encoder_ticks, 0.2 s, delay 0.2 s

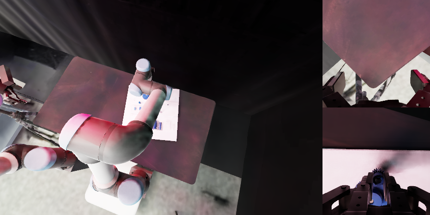R joints -180 -62 100 -128 -90 -12, 605 -116 49, -1 0 -100, 21 -98 0, 14. L joints -169 -117 116 -90 -90 53, 271 440 298, 0 0 -100, -67 -75 0, 85. Camera 216 -334 976, 29 9 -95, 30 -96 0
1,1339,3188,597,1022,1908,14,126,720,3371,1027,1025,2649,85

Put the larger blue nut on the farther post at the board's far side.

1,1344,3192,590,1022,1908,0,126,720,3371,1027,1025,2649,85
